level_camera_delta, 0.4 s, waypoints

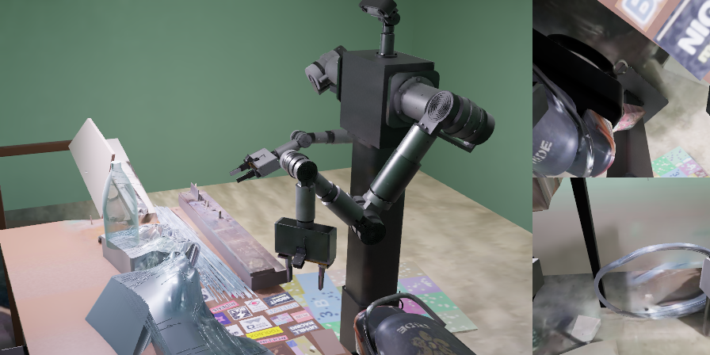R -112 816 2251, -87 37 -32, -33 3 94, 80. L 100 805 1433, 2 100 0, -88 1 48, 80. Camera 857, 0 34 94, 100 0 0

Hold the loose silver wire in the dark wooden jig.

R499499502 L491475502500487500500
